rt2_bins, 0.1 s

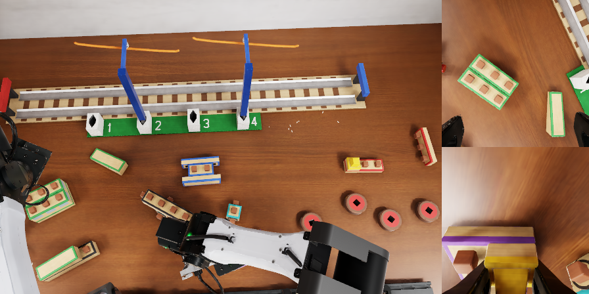R 129 -6 34, 9 -26 -96, 94 34 0, 31. L 261 400 218, 35 34 -88, 89 -42 19, 82. Camera 29 22 899, 37 -1 -93, -4 -100 0

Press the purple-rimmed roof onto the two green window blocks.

0 128 127 135 127 129 128 255 134 124 129 128 123 126 30
